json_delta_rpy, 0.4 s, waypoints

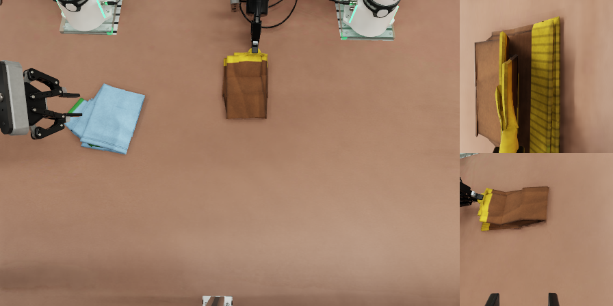R 552 -313 389, -36 58 -73, 93 11 -36, 39. L 161 101 50, 88 -3 -48, -48 2 -88, 12. Camera 873 28 1040, -32 -1 -95, -2 100 0

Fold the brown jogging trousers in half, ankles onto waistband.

{"right": {"position": {"x": 0.1, "y": 0.1, "z": -0.2}, "rotation": {"roll": 0.1, "pitch": -0.1, "yaw": 0.1}, "grip": 0.43}, "left": {"position": {"x": 2.3, "y": 6.8, "z": 0.7}, "rotation": {"roll": -1.1, "pitch": -0.8, "yaw": 1.2}, "grip": 0.00}}
